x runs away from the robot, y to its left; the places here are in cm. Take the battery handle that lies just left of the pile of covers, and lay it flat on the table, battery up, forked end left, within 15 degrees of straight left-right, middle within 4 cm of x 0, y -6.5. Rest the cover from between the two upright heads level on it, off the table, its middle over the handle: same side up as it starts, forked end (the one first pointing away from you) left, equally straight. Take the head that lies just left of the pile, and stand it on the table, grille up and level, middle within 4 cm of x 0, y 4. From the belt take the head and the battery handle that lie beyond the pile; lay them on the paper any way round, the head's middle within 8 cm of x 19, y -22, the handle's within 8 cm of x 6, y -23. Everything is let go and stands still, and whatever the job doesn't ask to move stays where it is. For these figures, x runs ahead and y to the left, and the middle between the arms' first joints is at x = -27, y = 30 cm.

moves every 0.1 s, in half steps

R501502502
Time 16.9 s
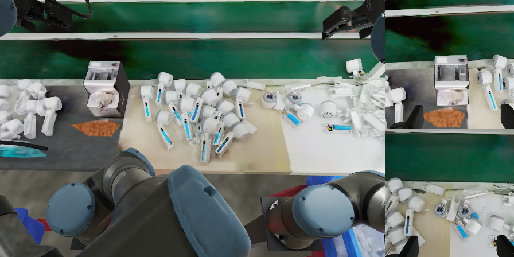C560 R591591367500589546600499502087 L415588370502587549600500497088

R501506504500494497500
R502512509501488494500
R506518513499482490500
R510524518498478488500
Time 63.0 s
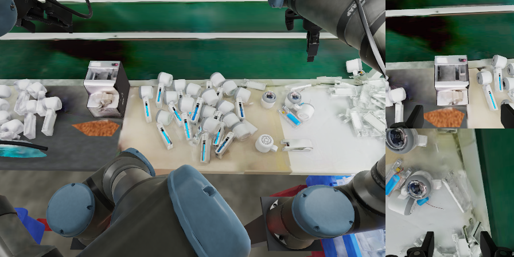C560 R613646415528595487526505596056 L415588370502587549600500497088

R637524633490510491500
R645536621488510492500
R649546605491508492500
R651554588489508493500
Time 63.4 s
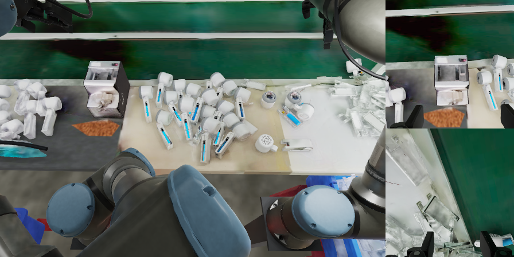C560 R639652436532593479532510594056 L415588370502587549600500497088

R650562568489508493500
R646564553489508493500
R637566537491508495500
R627564524492506496500
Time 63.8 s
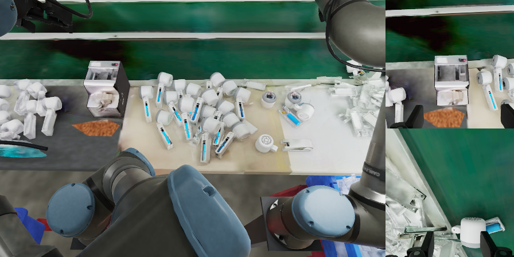C560 R665664445534590472537515592056 L415588370502587549600500497088

R614560515490506498500
R596554506493504498500
R577544501493504498500
R557534497
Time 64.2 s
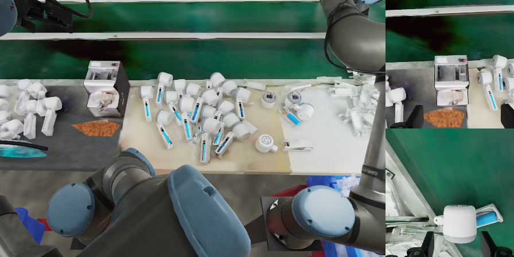C560 R682673446534588467540519590056 L415588370502587549600500497088

R536522499
R516512500
R504504502
hold
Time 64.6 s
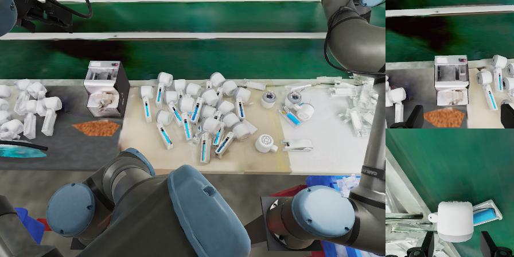C560 R685674446534588466540519590056 L415588370502587549600500497088

hold
hold
R506512495499500498516
R509522492500500497516
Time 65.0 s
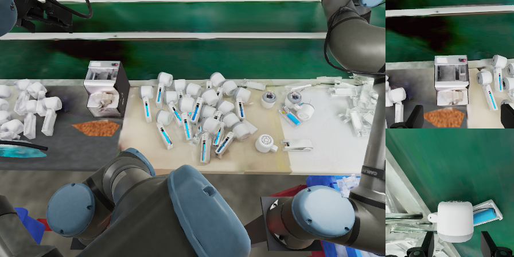C560 R686676446534588466540519590062 L415588370502587549600500497088

R513530487499500496516
R511528488
R513520487500498497500
R511522488502498496500
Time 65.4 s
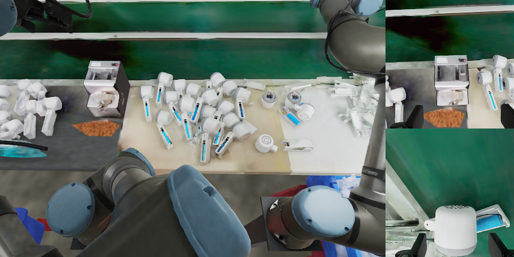C560 R688682444536587466540519590072 L415588370502587549600500497088

R513522487
R512520490
R511518491
R509516492
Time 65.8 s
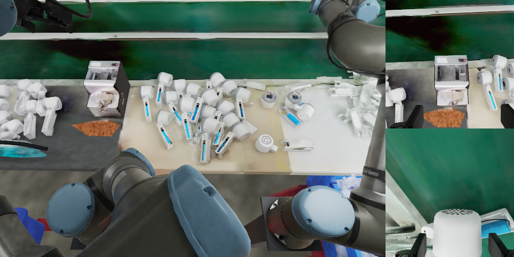C560 R690686442538586466540518590072 L415588370502587549600500497088

R508512494
R506510495
R505508496
R503506497
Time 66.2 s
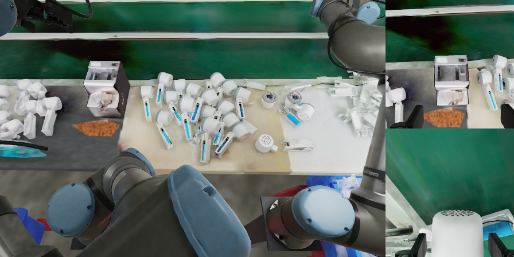C560 R691687441538586467540518590072 L415588370502587549600500497088

R503504497
R500504497
R500502500500500500460
R500502500500500500460
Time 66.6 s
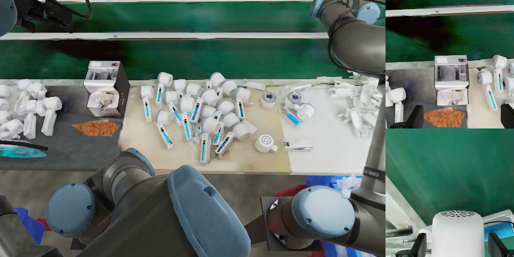C560 R691688441538586466540518590064 L415588370502587549600500497088

R500500500500500500460
R500500500500500500460
R500500500500500500460
R500500500500500500460
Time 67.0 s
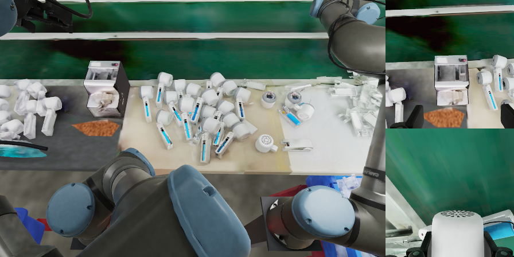C560 R691688441538586466540518590057 L415588370502587549600500497088

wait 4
R495490504
R491480508
R491480508
R491478510
R491474510
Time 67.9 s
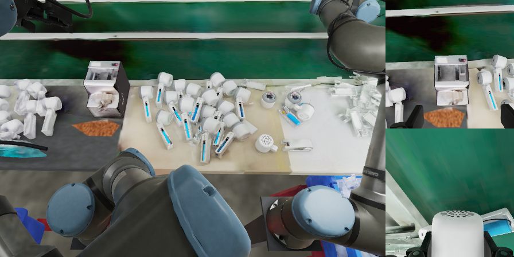C560 R690686442538586466540518590057 L415588370502587549600500497088

R491476510
R491478508
R489472509
R492474509
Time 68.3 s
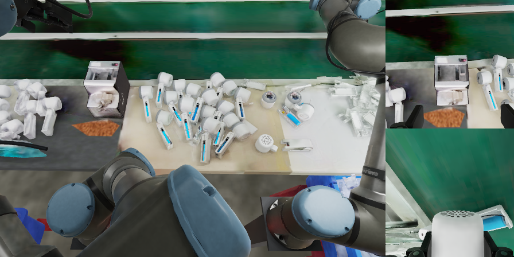C560 R688682443538586466540518590057 L415588370502587549600500497088

R494472505
R498468504
R497462503501502517490
R497458503504502533490
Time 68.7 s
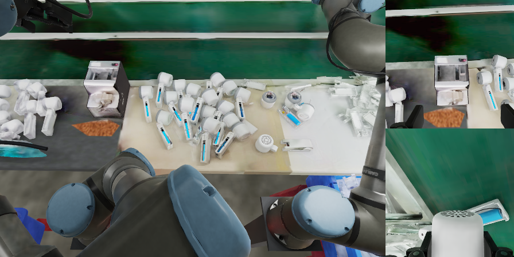C560 R687676444533588466539520590057 L415588370502587549600500497088

R498474501503502529490
R499482498503502529490
R497478500503502531490
R498478501503502529490
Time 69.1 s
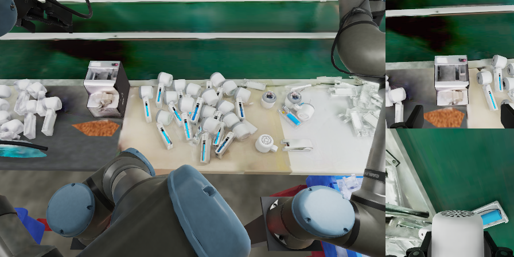C560 R687672444514594468536526590057 L415588370502587549600500497088

R499492498500500513490
hold
hold
hold
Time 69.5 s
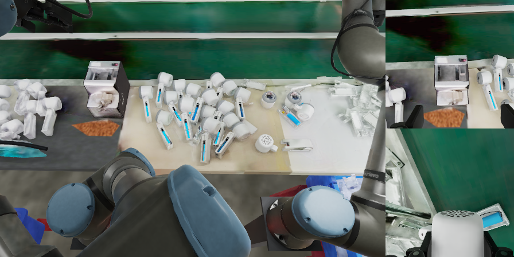C560 R687672444511594468535527590057 L415588370502587549600500497088

hold
R497496500
R489492493501500502490
R477486485501502504490
R464480475502502509490
R453476466502500512490
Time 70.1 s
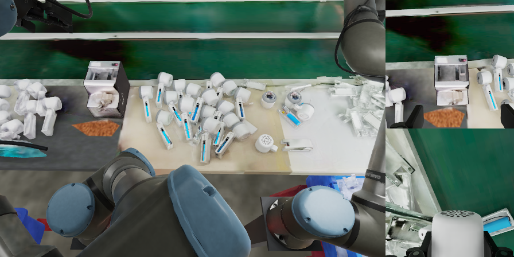C560 R683670440507594468534528590057 L415588370502587549600500497088

R442476452502500512490
R431474443502500514490
R424476431503502516490
R419476419501500517490
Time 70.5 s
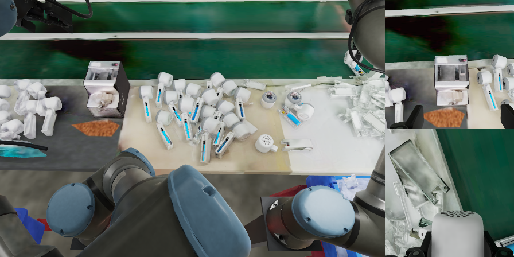C560 R671667429498595469532530590057 L415588370502587549600500497088

R413480405503500516490
R411484397501500517490
R409490391504502517490
R412494388501502517490
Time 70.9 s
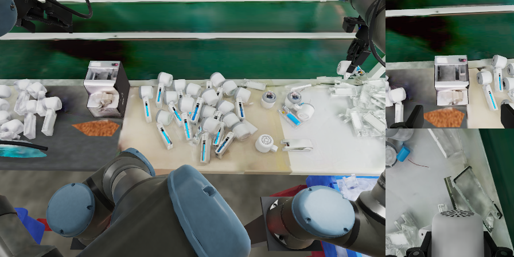C560 R655665410488595470529533590057 L415588370502587549600500497088

R416498390503502516490
R424500397502500514490
R432504406502500512490
R443504420502500509490
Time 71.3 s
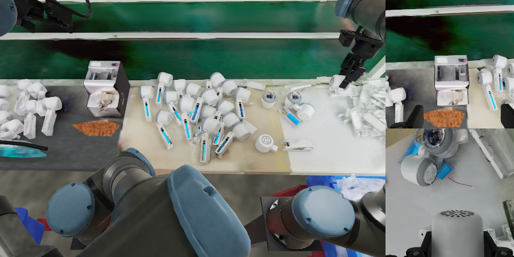C560 R642665391480593470527534590057 L415588370502587549600500497088

R457504439501500507490
R472502463
R487500485
R495498497
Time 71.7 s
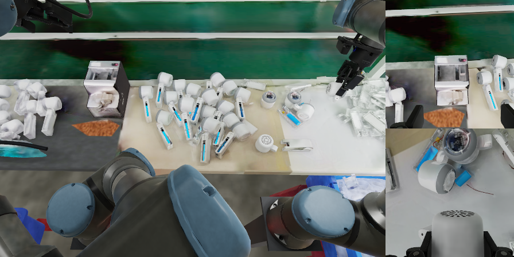C560 R637666385478593470526535590057 L415588370502587549600500497088

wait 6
R500512500
R500524500
R500534500
R500536500
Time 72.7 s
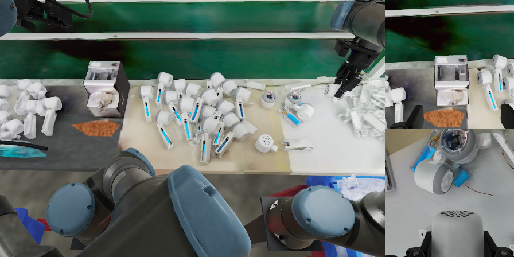C560 R637669385478593471526534590057 L415588370502587549600500497088

R500538500
R500538500
R500538500
R500536500
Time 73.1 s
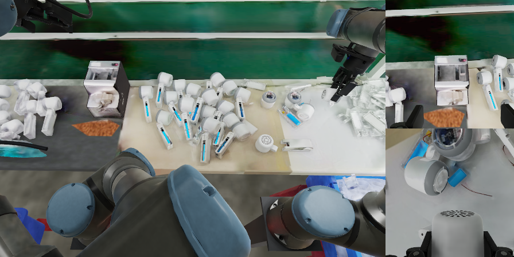C560 R637675385478593471526534590057 L415588370502587549600500497088

R500536500
R499536498
R500538500
R500538500
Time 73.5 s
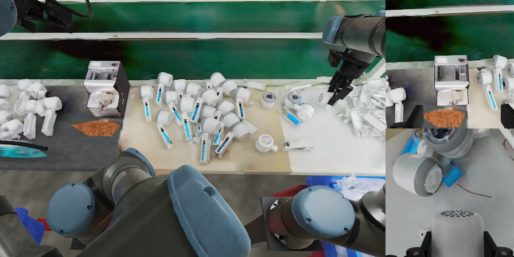C560 R637681385478593471526534590057 L415588370502587549600500497088

R502532499
R500524497
R500518497
R502516499
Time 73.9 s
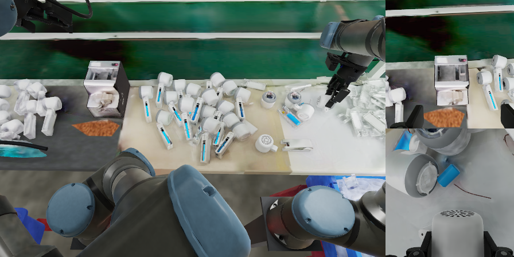C560 R637685385478593471526534590057 L415588370502587549600500497088

R500514500
R500512500
R500510497500500500515
R500506497500500500515
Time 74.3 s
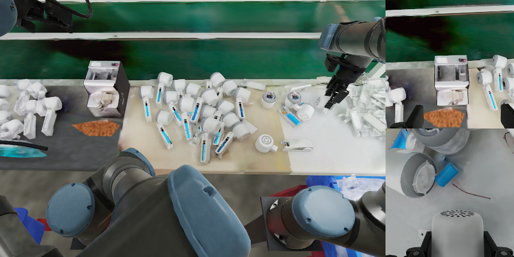C560 R637686385478593471526534590058 L415588370502587549600500497088

R502504499500500500515
R501502502500500500512
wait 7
R503490503
R505478506
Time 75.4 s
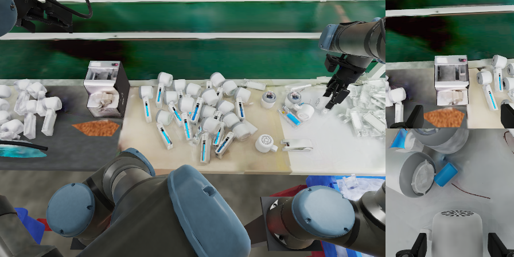C560 R637686385478593471526534590071 L415588370502587549600500497088

R508468509
R508466509
R508466509503508497500
R508466509503516495500
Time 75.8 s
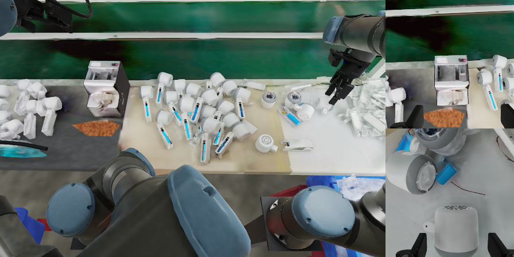C560 R638681387478593472529534590071 L415588370502587549600500497088

R505476506503514495500
R503476503503514495500
R500472500505514493500
R500476500503512495500
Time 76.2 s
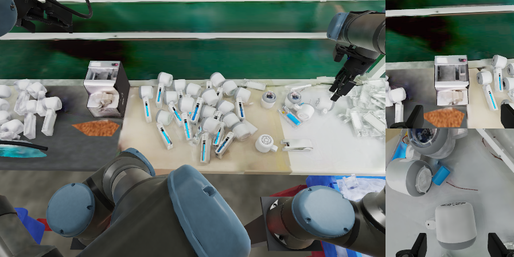C560 R639676388479595476538530587071 L415588370502587549600500497088

R499476498503512495500
R500474500502516493500
R499476498502514493500
R497490500500506497500
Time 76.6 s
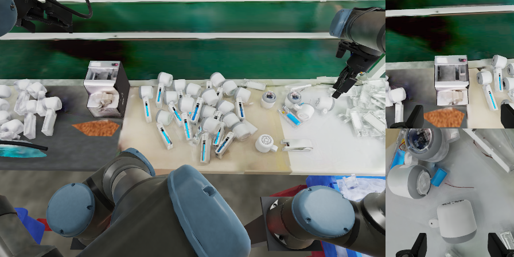C560 R639672388480596479546528584071 L415588370502587549600500497088

R499498498
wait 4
R504498507502502499500
R517498530502508496500
R539498566504516492500
R563500598503524487500
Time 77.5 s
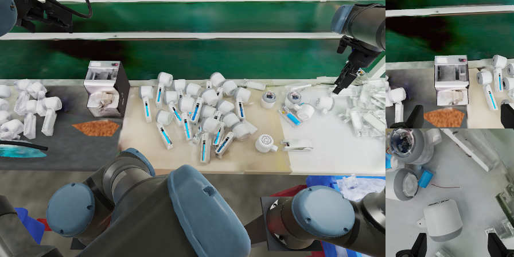C560 R643672395482597482552525582071 L415588370502587549600500497088

R580502621504530483500
R593506636505536481500
R605512644506542479500
R613516648509546480500
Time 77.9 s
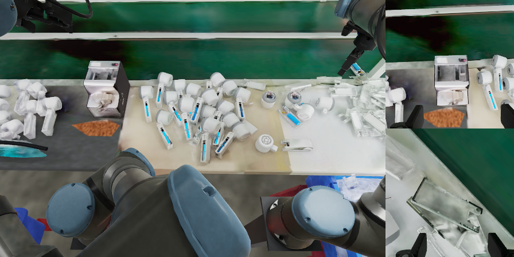C560 R660672420490599489572515568071 L415588370502587549600500497088

R616522643511548478500
R616526633512546480500
R611530621510546481500
R604530603510542484500
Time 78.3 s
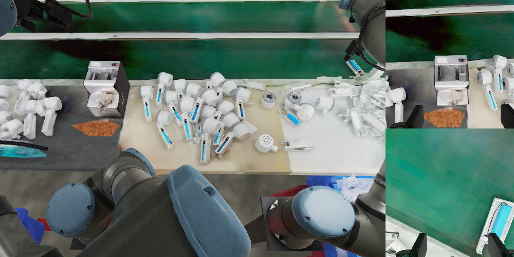C560 R681676444501600497590500544071 L415588370502587549600500497088

R590530584510538487500
R575528565508532488500
R556524545506526492500
R536516527503516495500
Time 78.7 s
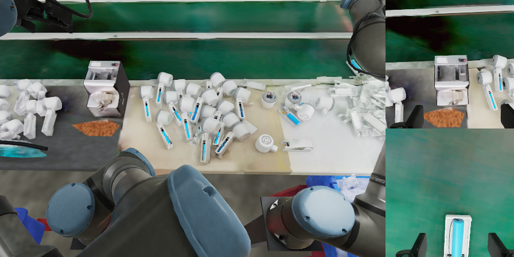C560 R694681456508600502596492526071 L415588370502587549600500497088

R516510510502506499500
R504506502
R502504499
R502504499
hold
R502504499
hold
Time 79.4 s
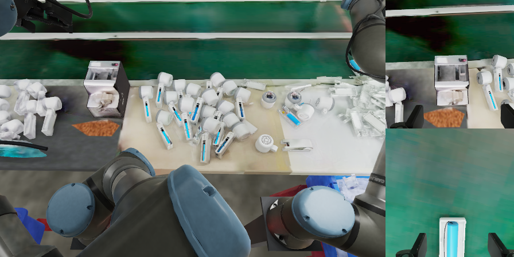C560 R695681457508600502597492525071 L415588370502587549600500497088

hold
hold
hold
hold
R499510493500502500486
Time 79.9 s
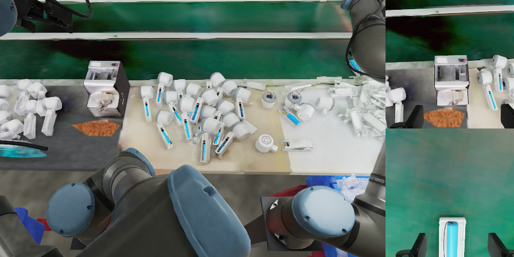C560 R695682457508600502597492525071 L415588370502587549600500497088

R500520487500504500486
R498520486500504500487
R501512489
R500514487502504499500
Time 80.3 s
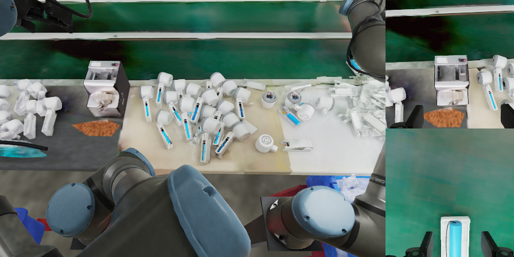C560 R695686454508600501597492523058 L415588370502587549600500497088

R501514489
R502514493
R504518499
R503524500
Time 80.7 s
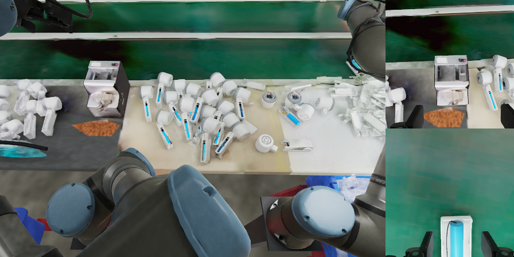C560 R695690453508600502597491521058 L415588370502587549600500497088

R503526500
R502520499
R502516499
R500512497
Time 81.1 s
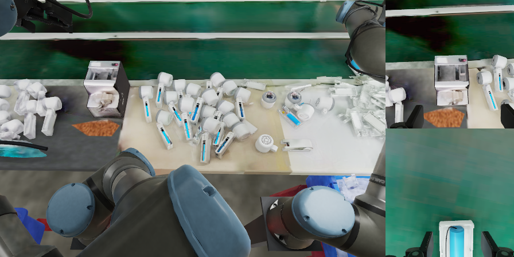C560 R696693453508600502597491521058 L415588370502587549600500497088

R500510497
R500506497
hold
R500502500500500500460
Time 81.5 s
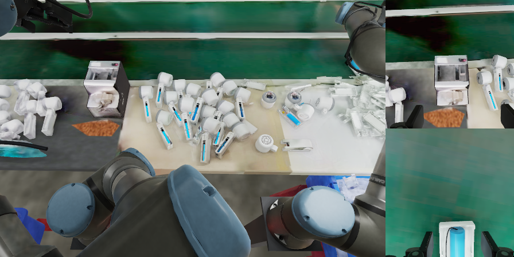C560 R696694453508600502597491522058 L415588370502587549600500497088

R500502500500500500460
R500502500500500500460
R500502500500500500460
R499498498500500500460
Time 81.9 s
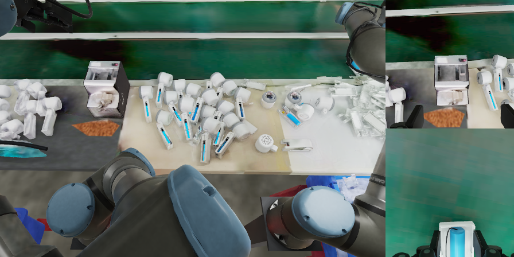C560 R696694453508600502597491521041 L415588370502587549600500497088

R499498498500500500460
R499498498500500500460
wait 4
R492492506
R486486514
